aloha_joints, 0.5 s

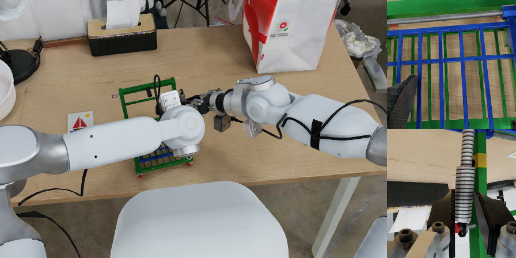R joints 34 45 -78 87 -78 20 2, 685 -65 135, 59 58 -56, -62 77 14, 15. L joints -36 -75 77 -86 -149 0 -72, 623 2 72, 57 11 -81, 16 -99 -2, 80. Camera -122 22 1037, 62 -8 -78, -13 -99 0
[-0.623, -1.315, 1.345, -1.502, -2.606, 0.003, -1.265, 0.82, 0.592, 0.778, -1.361, 1.522, -1.355, 0.347, 0.030, 0.15]

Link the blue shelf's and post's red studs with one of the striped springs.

[-0.617, -1.325, 1.376, -1.541, -2.535, -0.079, -1.272, 0.98, 0.600, 0.742, -1.369, 1.551, -1.366, 0.344, 0.047, 0.30]
